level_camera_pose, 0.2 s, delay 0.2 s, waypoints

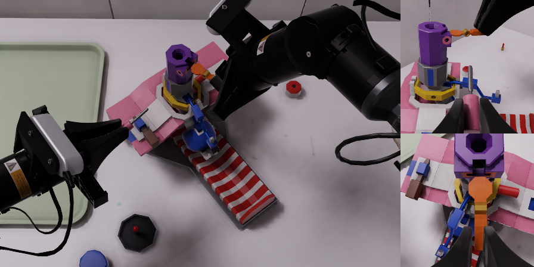R 24 627 380, -44 85 28, 57 2 82, 8. L -121 628 304, 79 23 56, 59 -9 -80, 11. Camera 864, -1 90 43, 100 1 0
R506657345456585528557502582008 L470657326579523556559491420011

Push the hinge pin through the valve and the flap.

R504657346456585529557502582000 L470657326579523556559491420000
